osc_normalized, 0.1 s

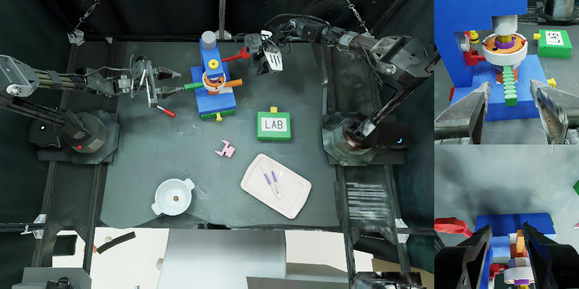R 233 -123 106, -11 44 -89, -98 -18 4, 39. L 147 140 154, 20 -96 -19, -98 -20 -2, 40. Camera -300 20 983, 27 -1 -96, 1 -100 1

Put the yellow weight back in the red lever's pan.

[0.040, -0.041, -0.015, -0.029, -0.003, -0.005, -0.25, -0.003, 0.002, -0.002, 0.000, 0.000, 0.000, -0.25]
